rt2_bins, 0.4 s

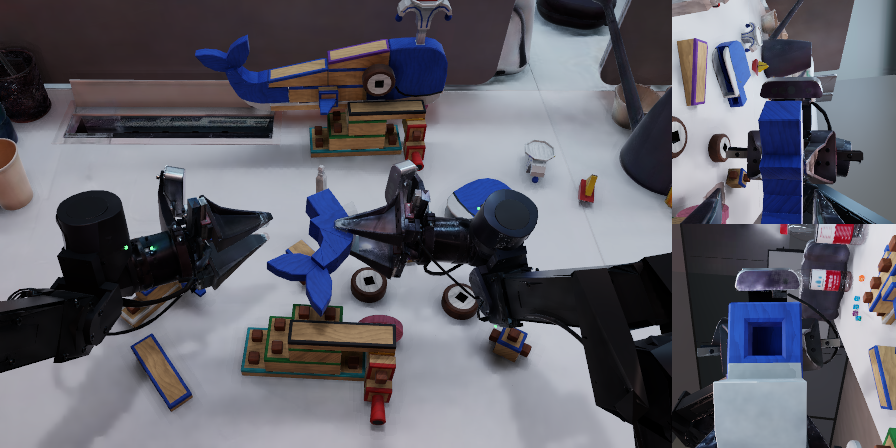R 444 -11 165, -1 100 8, 6 8 -99, 30. L 440 92 176, 50 -86 -14, -8 -20 98, 44. Camera 6 2 707, 64 0 -77, 1 -100 1

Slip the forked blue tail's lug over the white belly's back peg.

0 128 128 128 128 128 128 203 134 114 127 110 129 128 128
